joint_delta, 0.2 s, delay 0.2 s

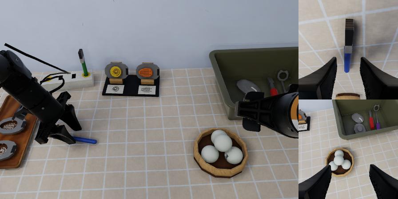R joints 48 72 -52 -40 58 76, 270 -167 219, 64 -11 -76, -17 -99 0, 65. L joints 5 122 -80 -30 60 -61, 384 228 26, -6 -41 -91, 99 -15 0, 35. Camera 10 27 525, 70 1 -71, -1 -100 -2

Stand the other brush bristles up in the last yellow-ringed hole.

R500500500500500500501 L493512505495490515501
